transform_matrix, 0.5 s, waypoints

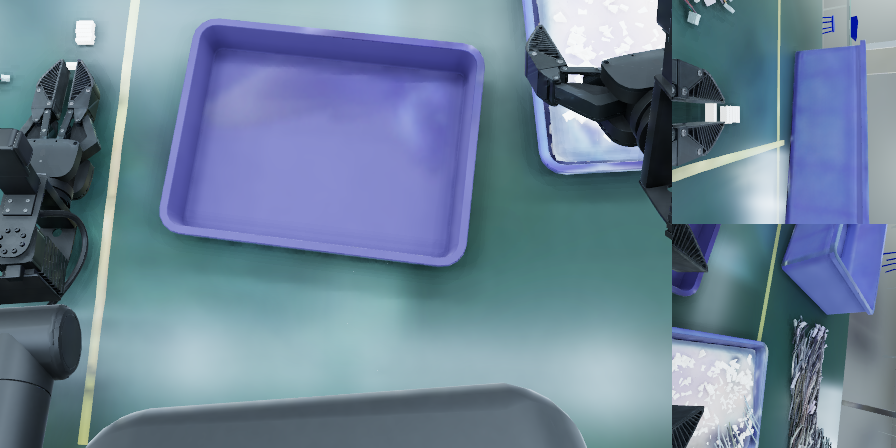R 480 -215 215, 81 14 -58, 17 -98 1, 108. L 515 347 24, 97 0 -23, 0 -100 -1, 19. Camera 138 -17 853, 23 6 -97, 2 -100 -5
right matrix: 0.566 0.175 0.806 0.480 0.109 -0.985 0.137 -0.215 0.817 0.010 -0.576 0.215; gripper: 0.108
left matrix: 0.234 0.000 0.972 0.515 -0.005 -1.000 0.001 0.347 0.972 -0.005 -0.234 0.024; gripper: 0.019

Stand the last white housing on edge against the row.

left matrix: 0.232 -0.003 0.973 0.540 -0.006 -1.000 -0.001 0.345 0.973 -0.005 -0.232 0.017; gripper: 0.000
